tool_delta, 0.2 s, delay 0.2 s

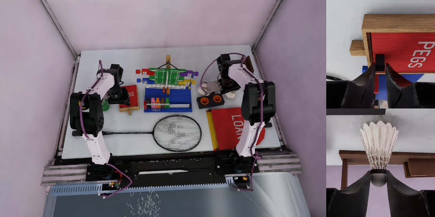R 375 899 602, 32 94 15, -23 -8 97, 24. L -207 921 526, 0 100 2, -14 -2 99, 14. Camera 978, -1 88 47, 100 2 0

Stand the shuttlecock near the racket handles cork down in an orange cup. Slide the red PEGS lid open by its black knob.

R501502489481525531489 L515562530497508496486
